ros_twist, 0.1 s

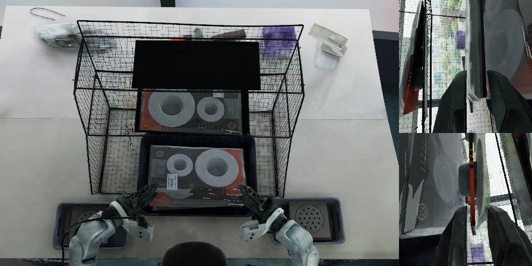R 274 -109 133, 71 70 -11, 25 -10 96, 19. L 273 105 155, 62 -75 -23, -25 9 -96, 19. Camera -1 4 1147, 39 -1 -92, -1 -100 1

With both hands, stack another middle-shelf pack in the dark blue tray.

right_twist: {linear: {x: 0.005, y: 0.001, z: -0.023}, angular: {x: 0.00, y: 0.00, z: 0.00}}
right_gripper: {position: 0.000}
left_twist: {linear: {x: 0.005, y: 0.003, z: -0.022}, angular: {x: 0.00, y: 0.00, z: 0.00}}
left_gripper: {position: 0.000}
